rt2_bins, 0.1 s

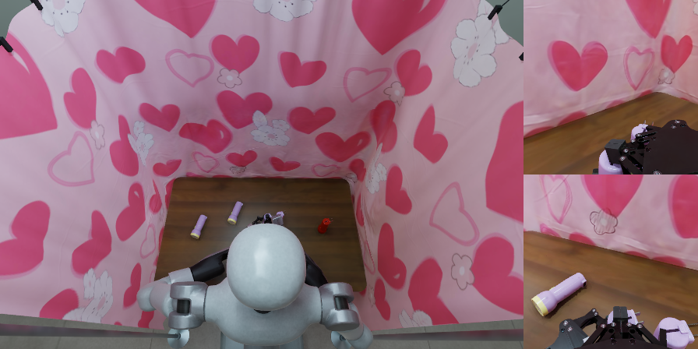R 409 -20 131, 87 37 -31, 39 -92 -1, 0. L 409 -17 85, 82 -55 -19, -56 -83 0, 37. Camera -90 7 1364, 51 0 -86, 1 -100 0

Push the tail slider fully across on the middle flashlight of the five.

0 130 126 128 128 128 128 255 128 128 128 128 128 128 159
